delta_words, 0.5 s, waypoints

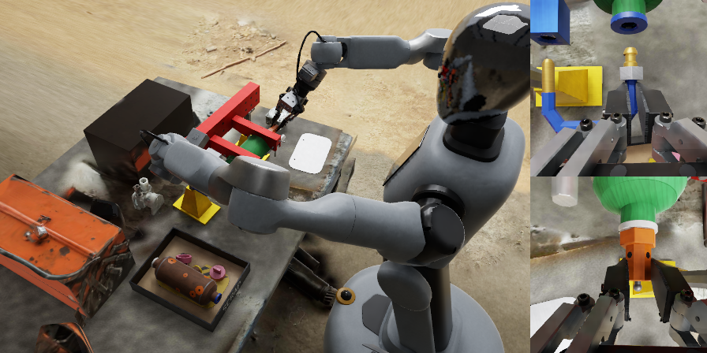R 39 982 1073, -52 82 -25, -78 -33 53, 20. L -135 981 816, 26 88 39, 83 0 -56, 10. Camera 1189, 1 75 66, 100 -1 0

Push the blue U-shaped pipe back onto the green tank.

R close 20 L right 6 up 1 away 11 cw 1 close 10
